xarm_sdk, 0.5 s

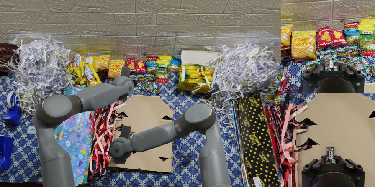R 388 63 37, 41 -11 -91, -26 -97 0, 23. L 702 59 100, 56 -10 -82, -17 -99 0, 32. Camera 59 -3 1262, 43 1 -90, -2 -100 -2
right.set_servo_cartesian([388.2, 63.2, 36.7, 179.7, -25.1, -14.9])
right.set_gripper_position(189)
left.set_servo_cartesian([701.7, 59.3, 99.5, -179.7, -34.9, -10.0])
left.set_gripper_position(266)

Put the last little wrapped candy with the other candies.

right.set_servo_cartesian([388.3, 62.5, 79.2, 179.7, -25.1, -14.9])
right.set_gripper_position(169)
left.set_servo_cartesian([701.7, 59.1, 99.6, -179.8, -34.9, -10.0])
left.set_gripper_position(267)
